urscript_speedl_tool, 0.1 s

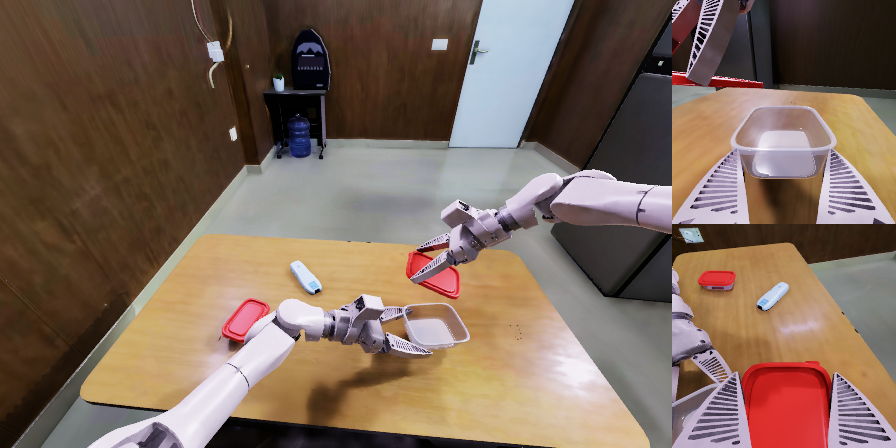R 227 533 549, -60 77 23, 35 0 94, 114. L 205 635 406, 92 36 15, 16 0 -99, 110. Base. Camera 680, 0 58 81, 100 0 0

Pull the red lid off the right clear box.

speedl(in_tool([0.086, 0.267, 0.047, -0.71, 0.09, 0.65]), a=5) # right
rq_move(98) # right
speedl(in_tool([0.000, 0.000, 0.000, 0.00, 0.00, 0.00]), a=5) # left
rq_move(107) # left
set_base([0.000, 0.000, 0.00])
